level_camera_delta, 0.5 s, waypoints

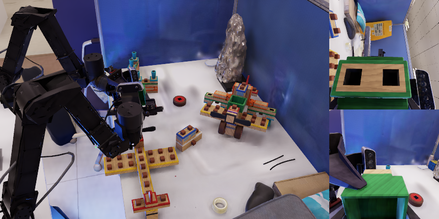R -84 580 787, 3 0 100, 99 -12 -3, 54. L -104 581 790, 77 -8 -64, -11 -99 -1, 63. Camera 740, 0 63 78, 100 0 0

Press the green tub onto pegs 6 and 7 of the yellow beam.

R500500500500500500457 L500500500500500500459
